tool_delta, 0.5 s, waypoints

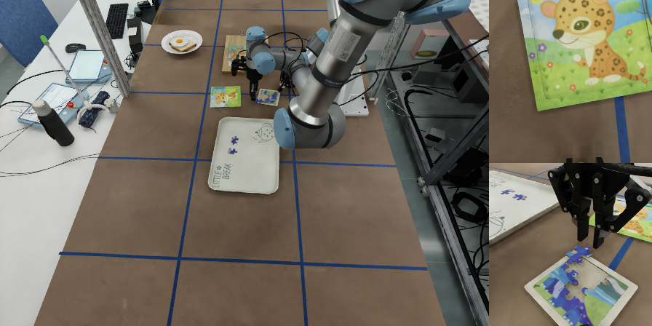R 159 966 1134, -65 64 -40, -53 0 85, 0. L 31 955 1075, -1 100 0, 14 1 99, 26. Camera 984, -1 81 59, 100 1 0

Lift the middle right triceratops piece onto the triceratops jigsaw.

R500500500501500499501 L464520493508507418490
